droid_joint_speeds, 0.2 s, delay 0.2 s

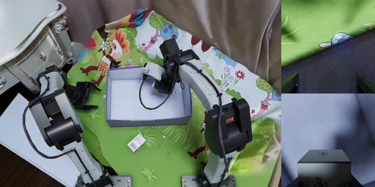R joints 19 109 89 -59 -15 -47, 363 -21 127, 9 30 -95, 93 -37 -3, 32. L joints 26 118 81 -64 39 -42, 346 243 65, 13 -64 -76, 93 -19 32, 67. Camera -33 51 928, 42 0 -91, -1 -100 -1

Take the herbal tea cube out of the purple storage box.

[0.00, 0.01, 0.00, -0.01, 0.00, 0.00, 0.70, 0.00, 0.00, 0.00, 0.00, 0.00, 0.00, 0.31]
